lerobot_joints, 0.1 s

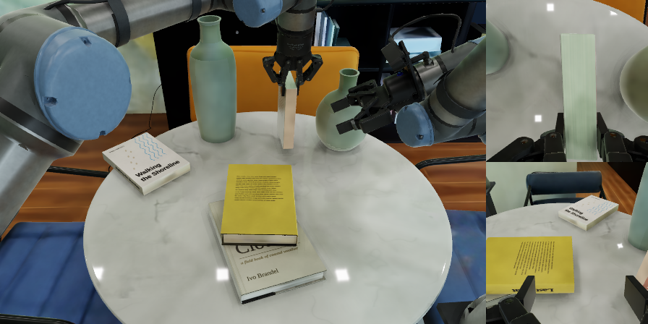R joints -76 -102 -138 4 147 -52, 414 -279 185, 9 88 -46, 99 -11 0, 83. L joints -134 -145 -34 -83 99 -45, 563 -205 182, 20 0 -98, 0 -100 0, 28. Camera -297 -59 616, 80 -3 -60, -5 -100 -3
{"right_j1.pos": -75.9, "right_j2.pos": -102.1, "right_j3.pos": -138.1, "right_j4.pos": 4.3, "right_j5.pos": 146.8, "right_j6.pos": -51.7, "right_grip.pos": 94, "left_j1.pos": -134.2, "left_j2.pos": -145.0, "left_j3.pos": -33.8, "left_j4.pos": -82.8, "left_j5.pos": 98.6, "left_j6.pos": -44.7, "left_grip.pos": 32}

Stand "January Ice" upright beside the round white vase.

{"right_j1.pos": -75.9, "right_j2.pos": -102.1, "right_j3.pos": -138.1, "right_j4.pos": 4.3, "right_j5.pos": 146.8, "right_j6.pos": -51.7, "right_grip.pos": 94, "left_j1.pos": -134.2, "left_j2.pos": -145.2, "left_j3.pos": -33.8, "left_j4.pos": -82.8, "left_j5.pos": 98.7, "left_j6.pos": -44.7, "left_grip.pos": 0}
